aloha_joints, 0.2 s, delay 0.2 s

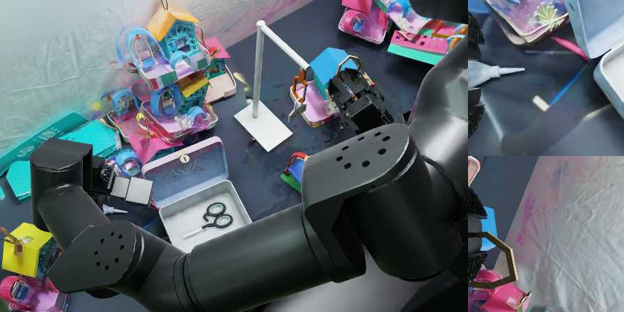R joints 20 -25 47 -110 -1 17 -74, 304 -187 140, 89 -41 -21, -27 -82 50, 6. L joints -50 47 -63 -56 -49 -41 -48, 475 374 48, 13 -5 -99, -58 81 -12, 29. Camera -22 469 1084, 33 -33 -89, -70 -71 0
[-0.864, 0.828, -1.097, -0.969, -0.862, -0.718, -0.834, 0.35, 0.354, -0.435, 0.812, -1.916, -0.020, 0.289, -1.295, 0.07]

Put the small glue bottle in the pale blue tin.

[-0.869, 0.778, -1.118, -0.886, -0.902, -0.721, -0.768, 0.34, 0.354, -0.435, 0.812, -1.916, -0.020, 0.289, -1.295, 0.00]
